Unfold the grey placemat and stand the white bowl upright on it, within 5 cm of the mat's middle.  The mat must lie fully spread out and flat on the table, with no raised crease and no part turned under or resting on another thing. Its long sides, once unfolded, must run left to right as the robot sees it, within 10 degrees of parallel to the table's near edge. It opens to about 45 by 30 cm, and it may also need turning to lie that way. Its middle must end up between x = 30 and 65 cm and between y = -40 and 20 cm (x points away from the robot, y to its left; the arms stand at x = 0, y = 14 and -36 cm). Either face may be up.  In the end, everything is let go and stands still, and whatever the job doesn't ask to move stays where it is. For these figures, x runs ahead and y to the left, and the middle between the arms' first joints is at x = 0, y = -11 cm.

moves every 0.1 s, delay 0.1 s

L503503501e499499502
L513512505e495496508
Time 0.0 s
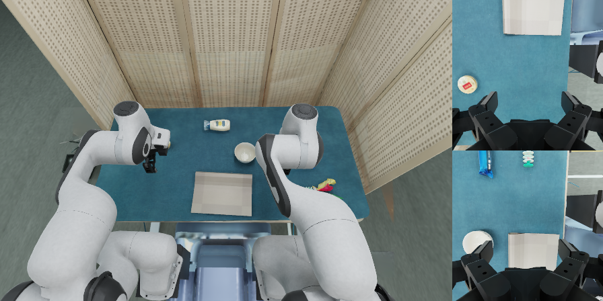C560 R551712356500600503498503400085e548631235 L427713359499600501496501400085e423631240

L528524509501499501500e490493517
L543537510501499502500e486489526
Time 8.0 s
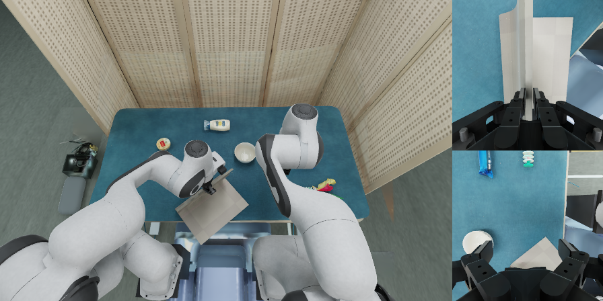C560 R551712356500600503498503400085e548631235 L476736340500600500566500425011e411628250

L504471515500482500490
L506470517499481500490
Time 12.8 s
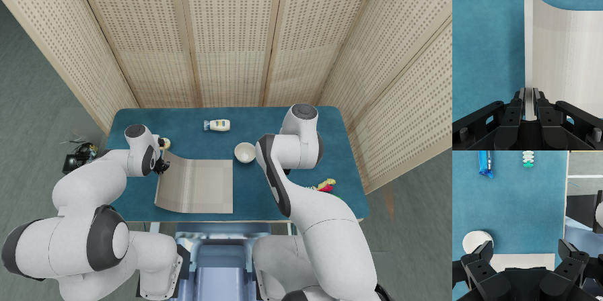C560 R551712356500600503498503400085e548631235 L418753366500600500600500498011e421623269

L478518501
L469525500
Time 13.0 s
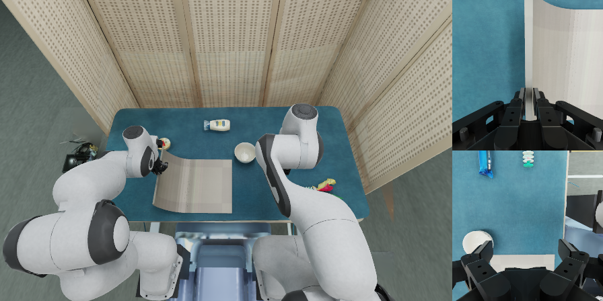C560 R551712356500600503498503400085e548631235 L416755366500600500600500498011e421623272

L479518501
L482515501
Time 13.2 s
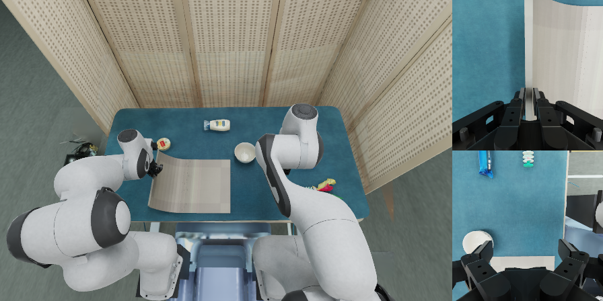C560 R551712356500600503498503400085e548631235 L409760366500600499600500498011e420623277

L478517501
L469525500
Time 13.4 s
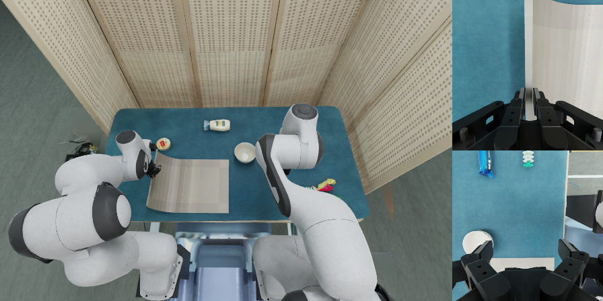C560 R551712356500600503498503400085e548631235 L406763366500600500600500498011e420623280

L479518501
L483515502
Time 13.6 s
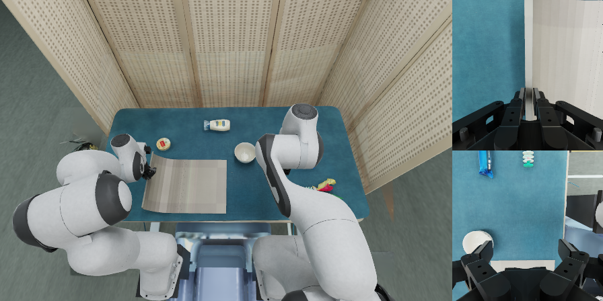C560 R551712356500600503498503400085e548631235 L400768366499600499600501498011e419623286

L478517502
L470523500
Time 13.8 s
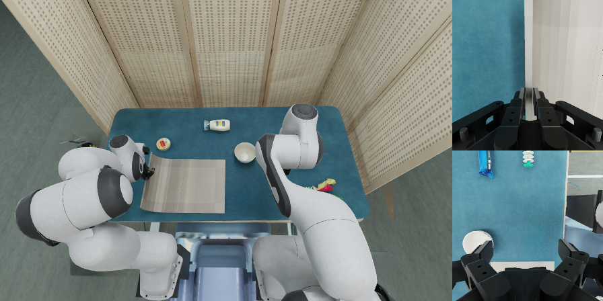C560 R551712356500600503498503400085e548631235 L397770366500600500600500498011e418624290

L479518501
L485510502
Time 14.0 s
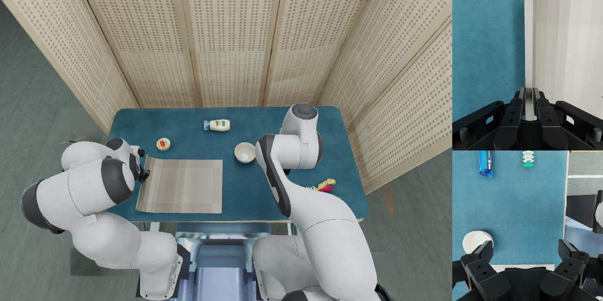C560 R551712356500600503498503400085e548631235 L390776366499600499600501498011e418626297

L485507501
L482509500
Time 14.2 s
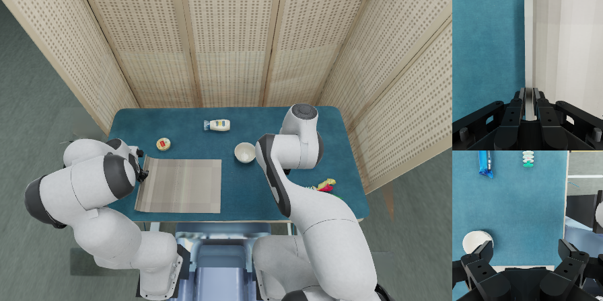C560 R551712356500600503498503400085e548631235 L388777366500600500600500498011e417626299

L486509500
L491506501
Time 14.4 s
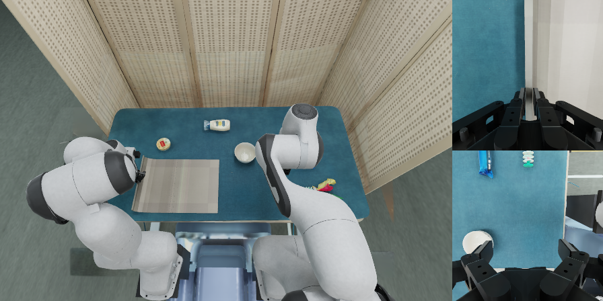C560 R551712356500600503498503400085e548631235 L384778366500600500600500498011e417627302

L492505500
L492504500
